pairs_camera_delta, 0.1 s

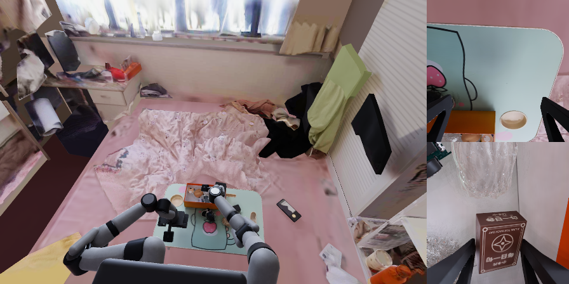R 44 328 1334, 10 45 89, 22 -88 42, 45. L -190 409 1049, -2 69 73, -100 -7 3, 89. Camera 1197, 2 -71 -71

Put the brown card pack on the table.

R: grip=-9 | L: position x=+2 y=+1 z=-1
